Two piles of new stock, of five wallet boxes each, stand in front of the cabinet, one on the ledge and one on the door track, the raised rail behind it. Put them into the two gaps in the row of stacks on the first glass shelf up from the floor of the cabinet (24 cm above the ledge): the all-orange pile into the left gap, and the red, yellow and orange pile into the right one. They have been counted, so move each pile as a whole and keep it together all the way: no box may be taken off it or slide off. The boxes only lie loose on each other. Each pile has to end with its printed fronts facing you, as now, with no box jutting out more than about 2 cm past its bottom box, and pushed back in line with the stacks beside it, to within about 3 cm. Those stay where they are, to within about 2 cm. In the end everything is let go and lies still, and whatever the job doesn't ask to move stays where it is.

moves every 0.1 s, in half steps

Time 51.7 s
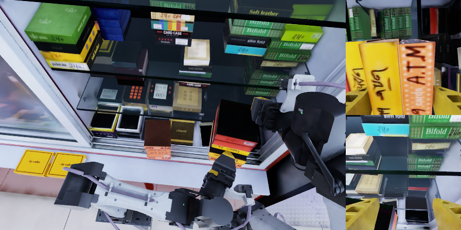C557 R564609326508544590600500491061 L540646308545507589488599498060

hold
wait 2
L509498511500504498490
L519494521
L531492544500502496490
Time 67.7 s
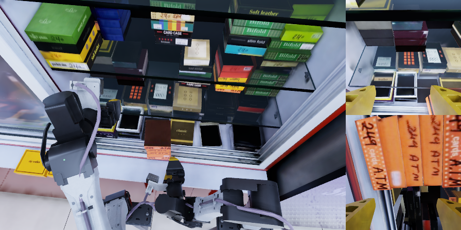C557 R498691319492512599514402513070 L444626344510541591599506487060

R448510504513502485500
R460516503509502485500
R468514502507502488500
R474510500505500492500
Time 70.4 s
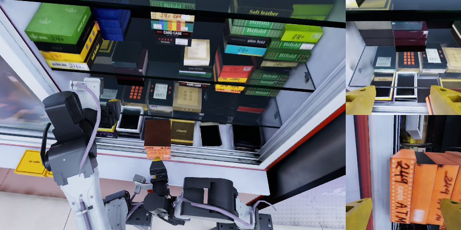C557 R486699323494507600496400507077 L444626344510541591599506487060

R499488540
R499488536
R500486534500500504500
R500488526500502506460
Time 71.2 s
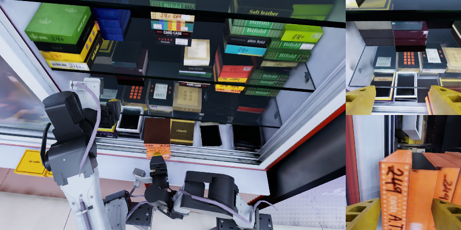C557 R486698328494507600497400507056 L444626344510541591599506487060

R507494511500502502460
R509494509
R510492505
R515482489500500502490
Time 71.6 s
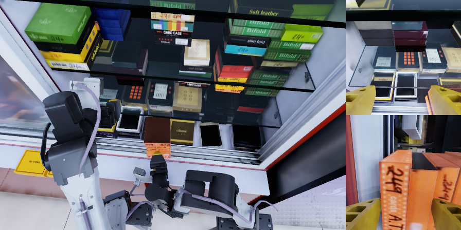C557 R486698329494508599497400507056 L444626344510541591599506487060

R520472471500498504490
R531470454502496504490
R538468441503494508490
R541470429503492508490
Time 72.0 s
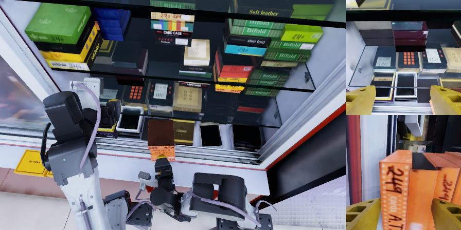C557 R491697324490510599493401509056 L444626344510541591599506487060

R543472427503494510490
R545466429506494506490
R547460431506494502490
R538434448506496500490
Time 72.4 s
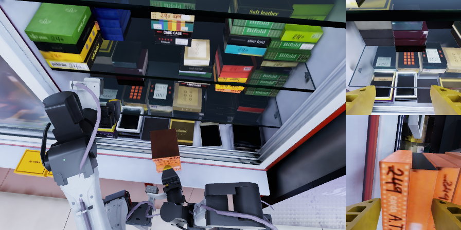C557 R497696313481511598486401508056 L444626344510541591599506487060

R524410466506498502490
R513386485505502508490
R511380493505504508490
R504376494504502504490
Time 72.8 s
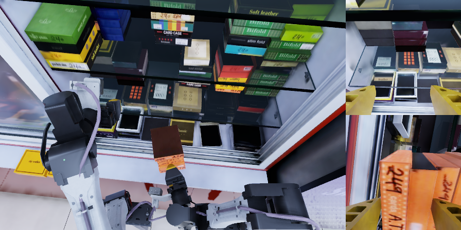C557 R499682311478510597486401507056 L444626344510541591599506487060

R494370496504502506490
R488362499503500508490
R486358503503500510490
R481358507503500512490
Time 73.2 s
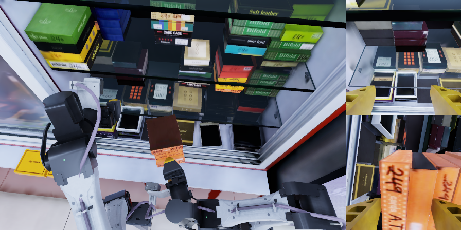C557 R497665311476510597485401507056 L444626344510541591599506487060

R481356513503502516490
R485372513502504522490
R489388509502504526490
R498416502502504524490
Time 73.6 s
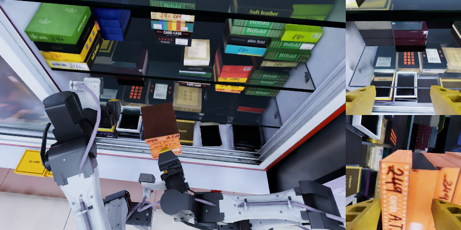C557 R494653314476510597486401507056 L444626344510541591599506487060

R500434498502504524490
R502440496504504524490
R502438496504504526490
R502438496504504528490
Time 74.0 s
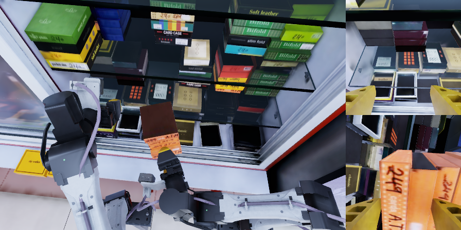C557 R494652314476511597484402507056 L444626344510541591599506487060

R502438496504504530490
R502440498504504528490
R504448500502506526490
R506464500503506520490
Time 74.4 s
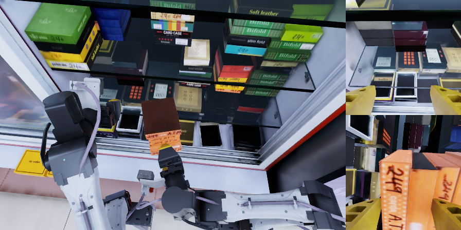C557 R494646314477508597493400506056 L444626344510541591599506487060

R504482498501504512490
hold
R496506496
R494508498
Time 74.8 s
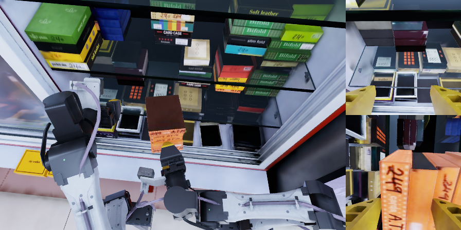C557 R495644314479506598498400505056 L444626344510541591599506487060

R494510498
R496508500
R496508500
R496508500
R496508500
R496508500
R496508500
R498508500
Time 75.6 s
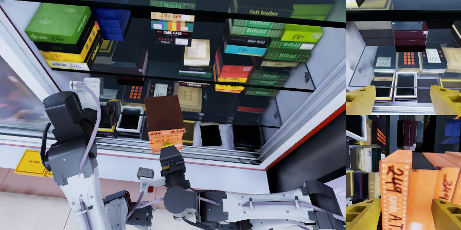C557 R495644314478506597499400506056 L444626344510541591599506487060

R498508500
R500508500
R500508500
R500508500
R493506514
R484504525500502500490
R472504550498508500490
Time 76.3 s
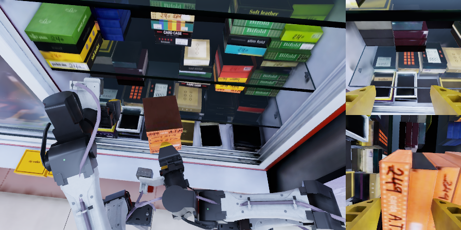C557 R494646316478507597496400506056 L444626344510541591599506487060

R467496572498516504490
R467480570499516508490
R467468572501516514490
R469466574501516516490
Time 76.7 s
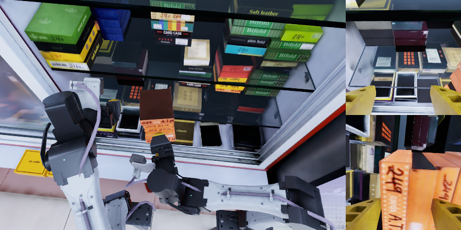C557 R489649326486510599492401509056 L444626344510541591599506487060

R471468572503516516490
R474470578503516516490
R476472581503516516490
R479472571503514514490
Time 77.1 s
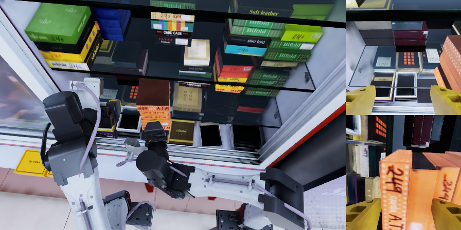C557 R485650338495511599494401510056 L444626344510541591599506487060

R485482567503512514490
R490490563503510514490
R495498550501508510490
R499508536500506506490
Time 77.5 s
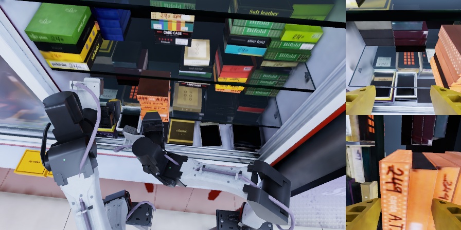C557 R484650346500510599498401510056 L444626344510541591599506487060

R499520518498502498490
R495534512494500494490
R495548512491500487523
R495562510489498481523
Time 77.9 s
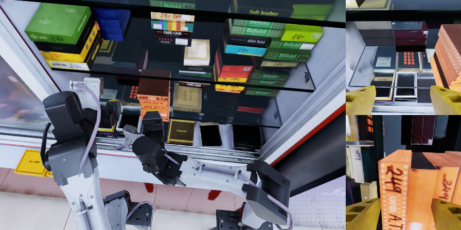C557 R484651347500511599498401511067 L444626344510541591599506487060

R495560510489498481521
R497554510489498481500
R499550508491498483500
R499548508491498483500
R500534498493500487500
R501520488494502494500
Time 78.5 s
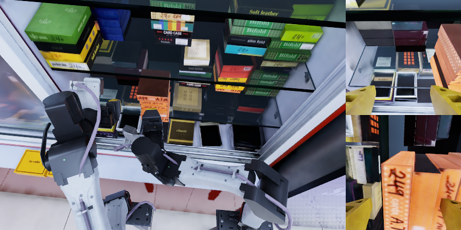C557 R484652347500511599498401511077 L444626344510541591599506487060

R502510468494502498500
R505498450494504502500
R525488434494498506500 L514510497
R549474429495494510500 L528518496502500500500
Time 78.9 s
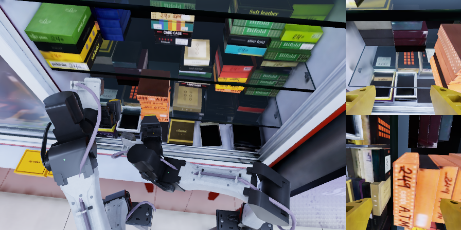C557 R483652340497514599501401514078 L445626344511541591599506486060

R553476452497496508500 L524520498
R563488456496498506500 L526526498504496498500
R563502456494496504500 L530528502504492498500
R565512452494494502500 L536536504504494498500
